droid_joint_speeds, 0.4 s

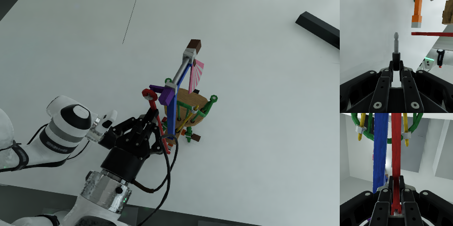R joints 66 7 17 -117 -85 81 -61, 333 74 354, 96 -29 -5, 28 95 -12, 11. L joints -17 -4 -4 -156 -72 123 57, 295 137 48, -22 -78 -59, -15 -57 81, 14. Camera 140 8 756, 45 5 -89, 14 -99 1

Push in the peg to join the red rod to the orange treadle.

[0.00, 0.00, 0.00, 0.00, 0.00, 0.00, 0.00, 1.00, -0.12, 0.10, -0.07, -0.02, -0.34, -0.10, 0.21, 1.00]
